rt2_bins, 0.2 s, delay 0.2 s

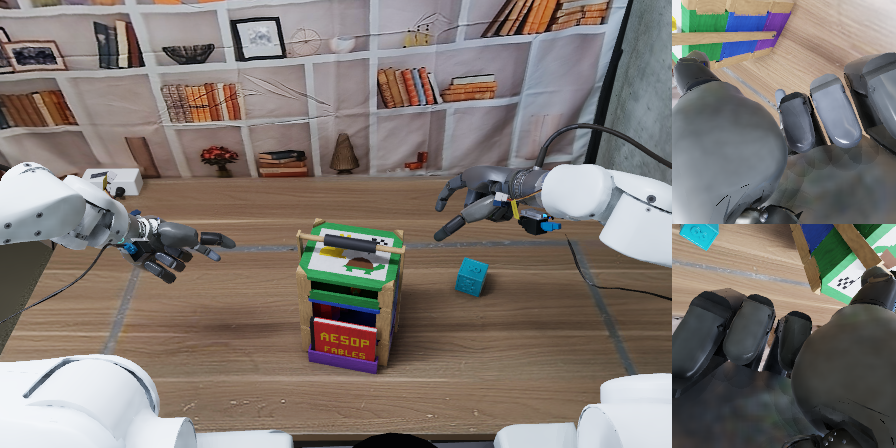R 499 -154 318, -5 44 -89, -96 21 16, 74, tips -71 -121 232, -70 -211 231, -28 -136 138, -7 -141 132, 7 -152 120. L 497 233 258, -15 -83 -54, 41 44 -80, 77, tips -77 123 222, -78 214 221, -32 148 126, -15 158 120, 5 162 111. Camera -182 47 963, 73 -2 -68, -4 -100 -1

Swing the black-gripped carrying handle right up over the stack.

0 128 121 128 128 128 127 39 128 128 128 128 128 128 128 128 128 128 128 128 128 128 128 128 128 128 128 128 128 43 128 128 128 128 128 128 128 128 128 128 128 128 128 128 128
